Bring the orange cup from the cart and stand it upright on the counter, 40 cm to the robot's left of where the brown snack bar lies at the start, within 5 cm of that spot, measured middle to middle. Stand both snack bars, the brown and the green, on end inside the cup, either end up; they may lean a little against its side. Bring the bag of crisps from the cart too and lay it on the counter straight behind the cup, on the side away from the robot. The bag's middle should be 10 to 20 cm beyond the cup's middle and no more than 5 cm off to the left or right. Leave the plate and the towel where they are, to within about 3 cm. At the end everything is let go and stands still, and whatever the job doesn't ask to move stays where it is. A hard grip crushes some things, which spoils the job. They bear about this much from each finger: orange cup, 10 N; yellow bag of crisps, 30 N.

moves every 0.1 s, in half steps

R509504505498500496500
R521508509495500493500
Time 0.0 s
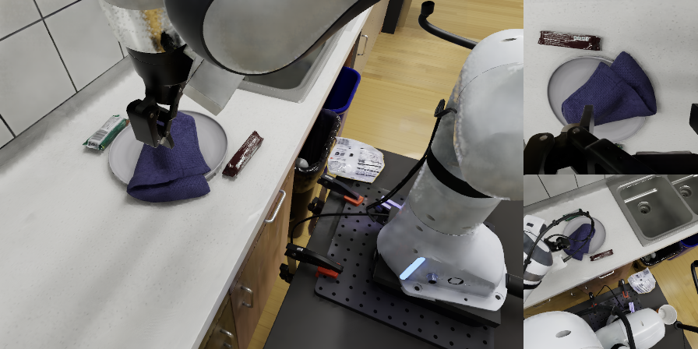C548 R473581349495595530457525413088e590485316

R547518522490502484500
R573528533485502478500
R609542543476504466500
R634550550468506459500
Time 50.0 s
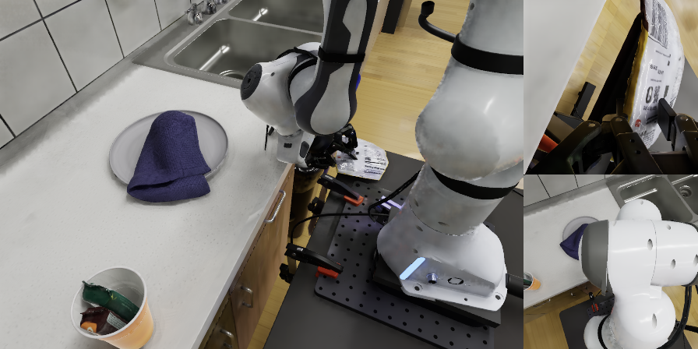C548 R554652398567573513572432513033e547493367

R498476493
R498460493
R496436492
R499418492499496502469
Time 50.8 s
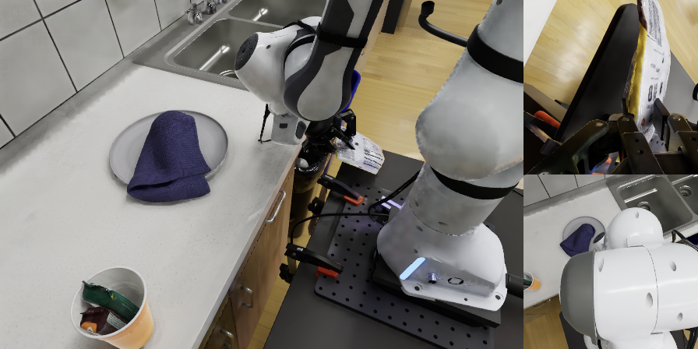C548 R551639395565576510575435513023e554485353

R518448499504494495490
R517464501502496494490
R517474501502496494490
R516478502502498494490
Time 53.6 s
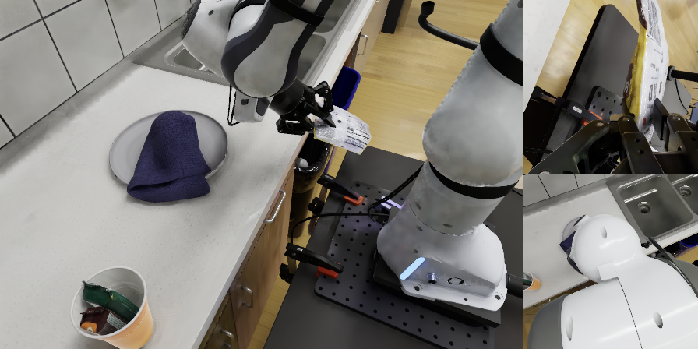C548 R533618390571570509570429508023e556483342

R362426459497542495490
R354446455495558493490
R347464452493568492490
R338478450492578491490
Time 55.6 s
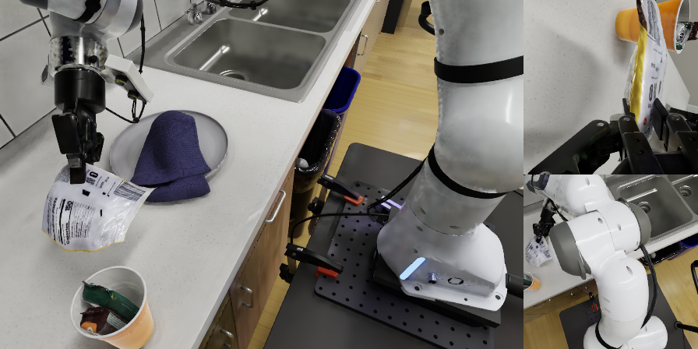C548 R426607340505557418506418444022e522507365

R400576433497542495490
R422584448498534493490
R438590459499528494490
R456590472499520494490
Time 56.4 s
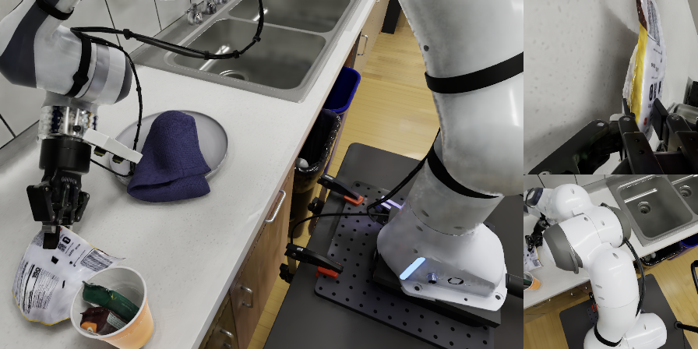C548 R415627325496556417496417444022e512517364

R476532514500510500490
R479522514500510500490
R479516514500510503490
R482514513502510501490
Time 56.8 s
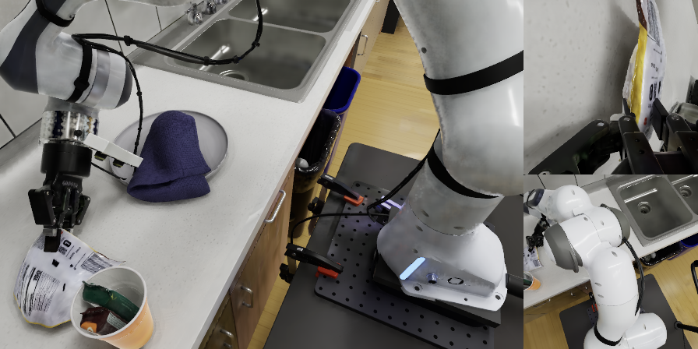C548 R414629325495556417495417445022e511519365

R482512513502510501490
R483512512500510500490
R484512513500510500490
R487512513500508500490
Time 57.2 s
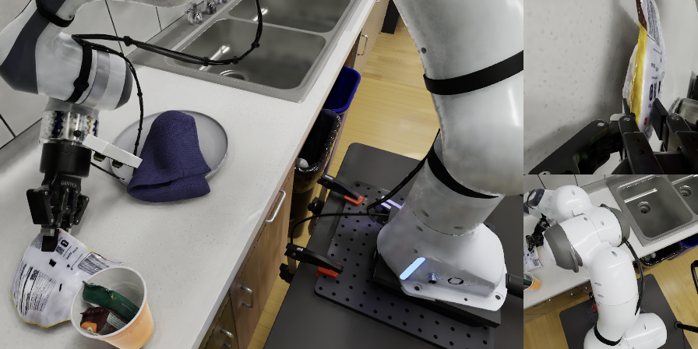C548 R413629326493556417495417444021e511519365

R493510509
R497506508
R498502506
hold
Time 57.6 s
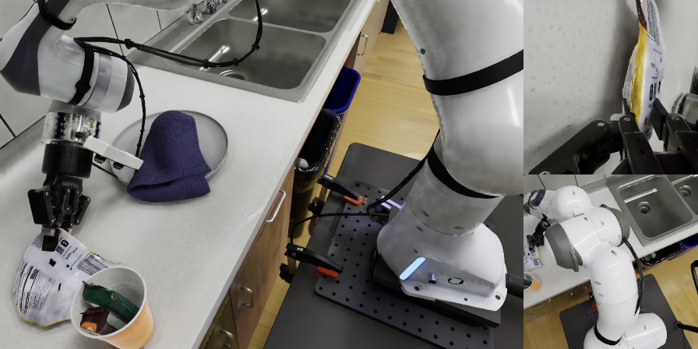C548 R412631327491556418493417445021e511520365

hold
hold
hold
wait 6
R504500498500498500518
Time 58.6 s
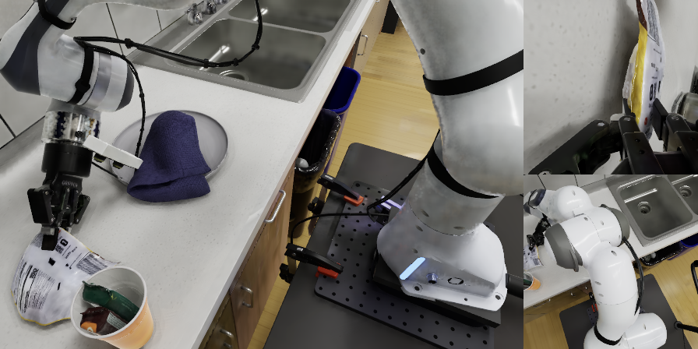C548 R412631327491556418493417444021e511520365

R504500498500498500518
R504500498500498500521
R502500497500498500513
R503496502500498500508
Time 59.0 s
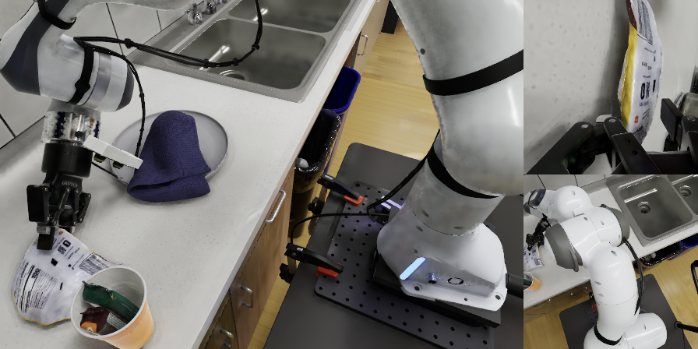C548 R412631327491556418493417444042e511520365

R504494508
R505486522500498500507
R507478536
R513456551500498500540
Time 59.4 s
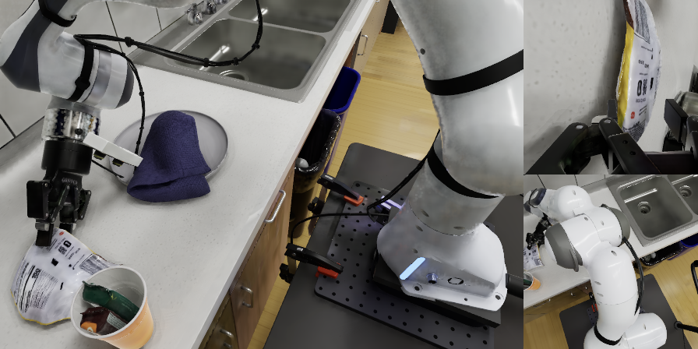C548 R411629329491555417494417445050e511519366

R519434559500498500539
R528406558501498498536
R537384553504498498527
R539382541505498497519
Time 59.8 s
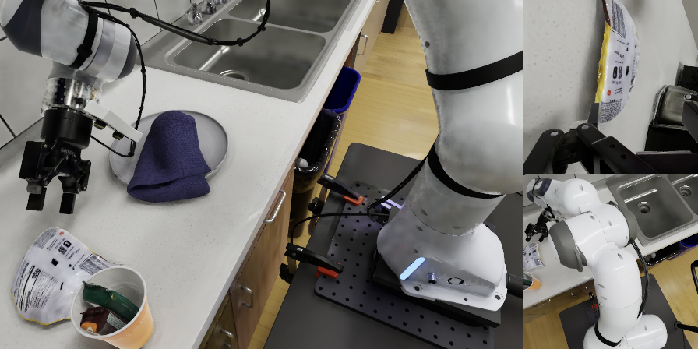C548 R412617336490553416495415447082e516515367

R545388531507498495510
R545418518507498495500
R542444511505500494500
R538474507505500494500
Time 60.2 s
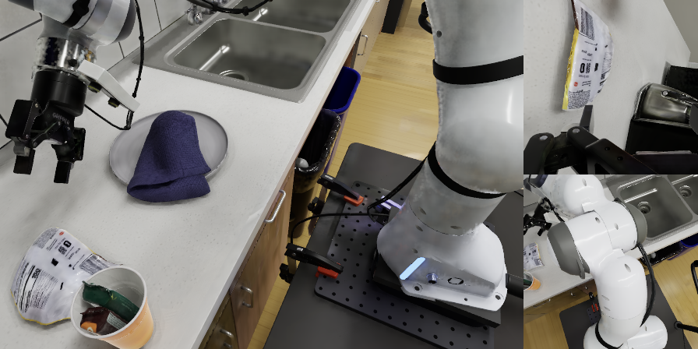C548 R414603339490554417496416446088e521508365

R532492505503500492500
R526500506503500492500
R522502505503500492500
R521500506503500492500
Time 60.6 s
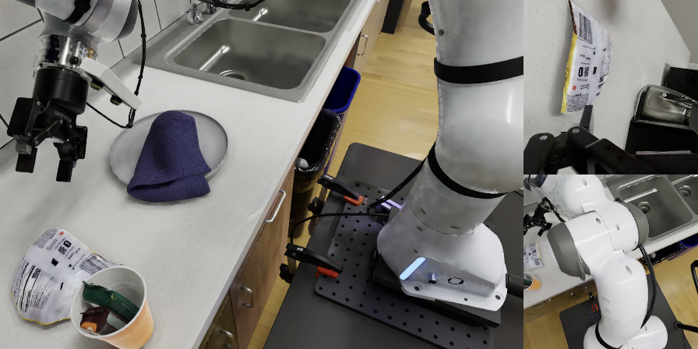C548 R416603339490554417496416446088e522507365

R521500506504500495500
R519498505
R513496503
R508496499
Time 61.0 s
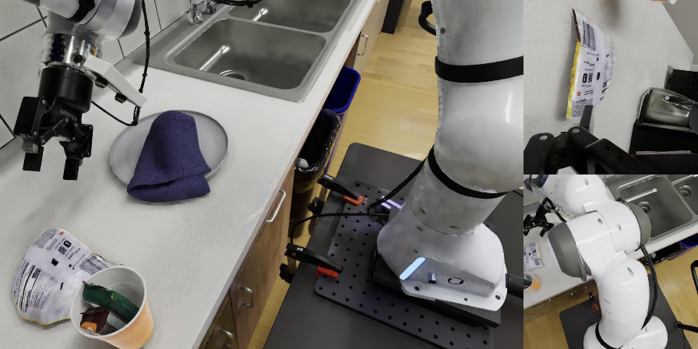C548 R418603340491555417494417445088e523506365

R502496497
hold
hold
R496504502
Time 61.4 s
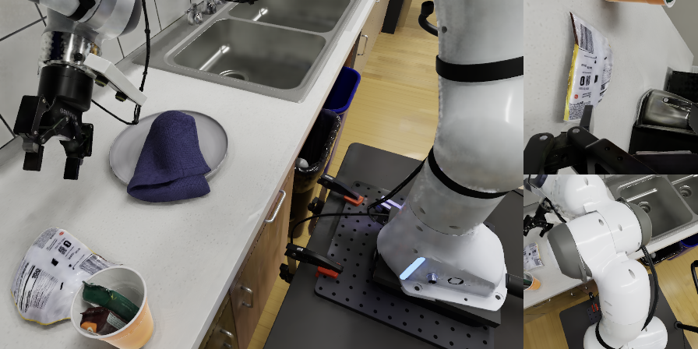C548 R419602340492556417494417445088e524505364

R495504503
R495504503
R495504503
R494504501
R494504501
R494504501
R494504501
R494504501
R494504501
R496502499
R496502499
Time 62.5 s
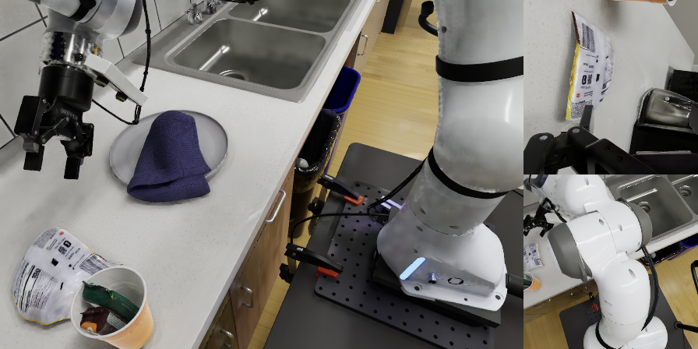C548 R418603340491556418494417444088e524505364

hold
hold
hold
hold
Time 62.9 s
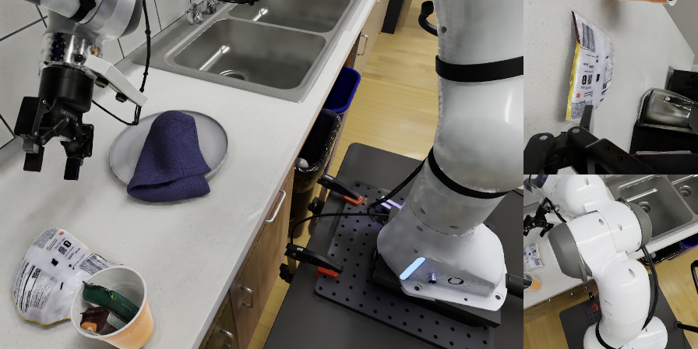C548 R418603340491556418494417444088e523505364

hold
